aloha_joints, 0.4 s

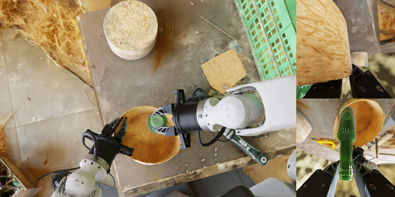R joints -69 -23 9 -117 -152 -8 3, 257 -69 229, 39 64 -66, -90 41 -13, 28. L joints 77 -59 -19 -65 146 20 7, 324 -4 101, 51 -74 -44, 79 60 -8, 7. Camera 143 15 1192, 18 -10 -98, -51 -86 0
[1.346, -1.027, -0.328, -1.131, 2.552, 0.353, 0.126, 0.09, -1.202, -0.397, 0.154, -2.036, -2.652, -0.144, 0.055, 0.34]

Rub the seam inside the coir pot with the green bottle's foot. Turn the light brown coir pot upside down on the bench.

[1.346, -1.027, -0.327, -1.131, 2.552, 0.352, 0.127, 0.00, -1.207, -0.362, 0.154, -2.074, -2.559, -0.175, 0.000, 0.00]
